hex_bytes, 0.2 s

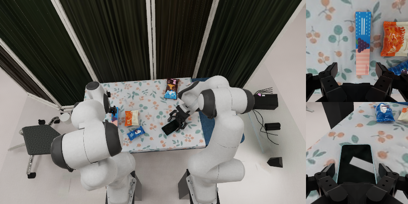R 109 1202 535, -63 65 -43, -55 2 83, 85. L -329 1072 558, 0 100 0, 100 0 7, 74. Camera 1226, -2 85 52, 100 2 0

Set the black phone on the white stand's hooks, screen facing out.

8048037FD800800800011800800800800800800209
